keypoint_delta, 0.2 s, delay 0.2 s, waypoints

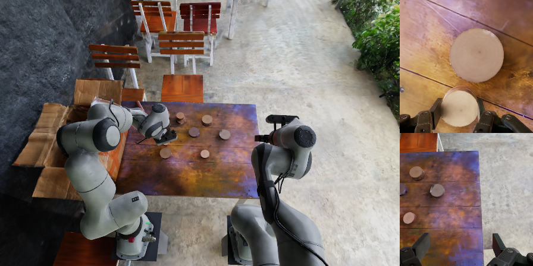R 329 892 487, 2 89 46, 100 -1 -4, 88. L -199 1247 659, -3 100 -2, -93 -4 -37, 51. Camera 1277, 1 86 50, 100 -1 0

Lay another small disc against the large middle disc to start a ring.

L507509493544503520469498489
